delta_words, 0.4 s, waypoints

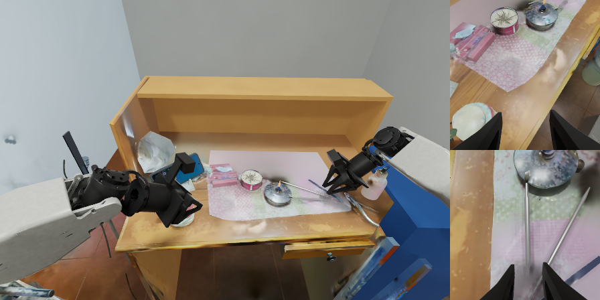R 324 516 476, -60 80 -4, -7 0 100, 26. L -77 422 346, 58 67 46, 63 -1 -78, 43. Base. Camera 577, 0 61 79, 100 0 0

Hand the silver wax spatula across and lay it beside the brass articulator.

R left 21 down 47 near 4 ccw 1 close 1 L right 0 tipaway 0 open 1 B500500500
